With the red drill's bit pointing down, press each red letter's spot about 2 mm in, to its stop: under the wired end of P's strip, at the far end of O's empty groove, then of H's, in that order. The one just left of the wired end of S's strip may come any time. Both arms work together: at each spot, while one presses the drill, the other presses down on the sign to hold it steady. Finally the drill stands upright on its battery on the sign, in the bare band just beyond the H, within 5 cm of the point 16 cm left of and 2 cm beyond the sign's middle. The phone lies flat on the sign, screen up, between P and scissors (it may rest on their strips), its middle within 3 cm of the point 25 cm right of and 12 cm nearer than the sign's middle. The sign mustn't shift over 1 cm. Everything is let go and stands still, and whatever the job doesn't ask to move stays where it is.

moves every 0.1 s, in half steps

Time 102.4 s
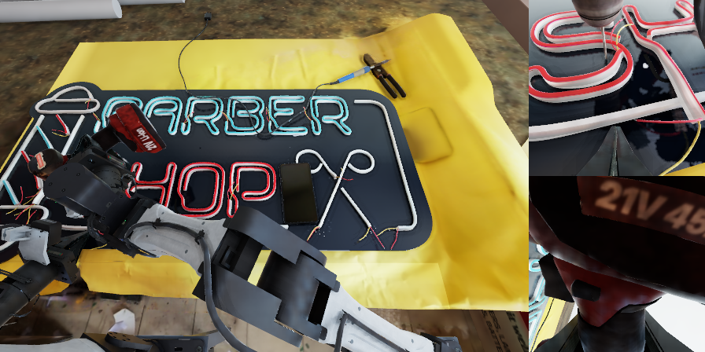C560 R408595331451509587468406492039 L394633294519551584598499478000

R505382505504502534490 L516538477475496494500
R507376506502502542490 L510514484482498496500
R509368504501504549490 L506490491490498498500
R513360507493504564490 L497462493500504498500
R518352512488504577490 L491436496513508499500
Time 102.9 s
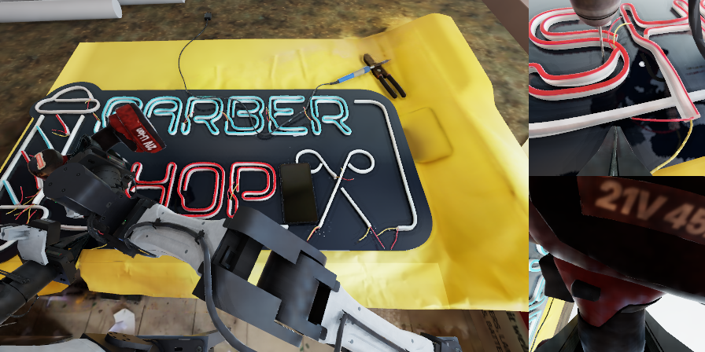C560 R408595331451510587468405493039 L394631293520553582597497478000

R518354512488504577490 L488442499514508501500
R513350507491502574490 L500456500513506499500
R508346502496500569490 L516476502507506497500
R505342497499500566490 L516482502505504497500
R504342499499500564490 L507484504506502499500
